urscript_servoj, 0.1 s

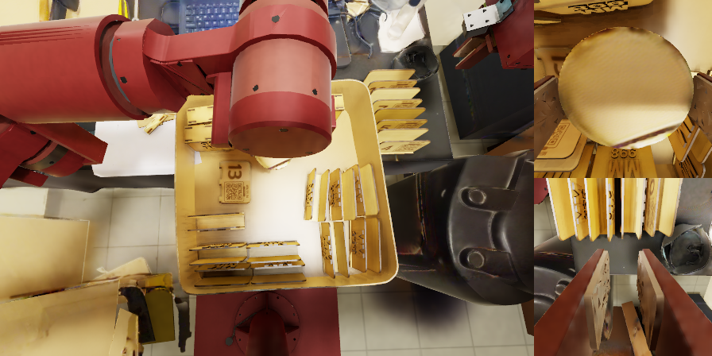R joints 39 61 6 -73 92 99 -47, 628 -318 207, -1 0 -100, 100 2 -1, 15. L joints -29 111 -9 -72 -82 98 -93, 501 -13 137, 1 -1 -100, 0 -100 1, 68. Base. Head 0 78. Camera 358 1 559, 21 0 -98, -1 -100 0
servoj([0.6866, 1.0697, 0.0963, -1.2762, 1.6081, 1.7295, -0.8138]) # right
rq_move(205) # right
servoj([-0.5141, 1.9460, -0.1571, -1.2589, -1.4257, 1.7188, -1.6186]) # left
rq_move(21) # left
set_base([0.000, 0.000, 0.0000])
set_head([0.0010, 1.3602])

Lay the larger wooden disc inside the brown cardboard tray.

rq_move(210) # right
servoj([-0.4557, 1.9461, -0.0672, -1.2583, -1.4001, 1.6381, -1.6260]) # left
rq_move(162) # left
set_base([0.000, 0.000, -0.0014])
set_head([-0.0001, 1.3590])
